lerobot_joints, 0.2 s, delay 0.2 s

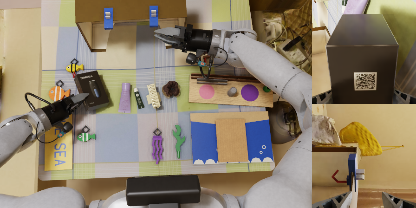R joints -24 -45 -9 -73 -35 -39 -38, 489 -14 262, 23 97 1, 1 -1 100, 24. L joints 55 -16 2 -85 51 -15 37, 364 246 63, 54 -72 -43, -15 41 -90, 41. Camera 91 11 1116, 22 -1 -98, -5 -100 0
{"right_j1.pos": -24.0, "right_j2.pos": -45.3, "right_j3.pos": -8.8, "right_j4.pos": -72.7, "right_j5.pos": -34.7, "right_j6.pos": -38.6, "right_j7.pos": -38.4, "right_grip.pos": 28, "left_j1.pos": 54.6, "left_j2.pos": -15.8, "left_j3.pos": 1.7, "left_j4.pos": -84.6, "left_j5.pos": 50.6, "left_j6.pos": -14.8, "left_j7.pos": 36.6, "left_grip.pos": 50}

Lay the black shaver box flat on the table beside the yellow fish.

{"right_j1.pos": -24.0, "right_j2.pos": -45.3, "right_j3.pos": -8.8, "right_j4.pos": -72.7, "right_j5.pos": -34.7, "right_j6.pos": -38.6, "right_j7.pos": -38.4, "right_grip.pos": 29, "left_j1.pos": 55.4, "left_j2.pos": -18.2, "left_j3.pos": 2.1, "left_j4.pos": -81.4, "left_j5.pos": 50.8, "left_j6.pos": -14.6, "left_j7.pos": 38.4, "left_grip.pos": 93}
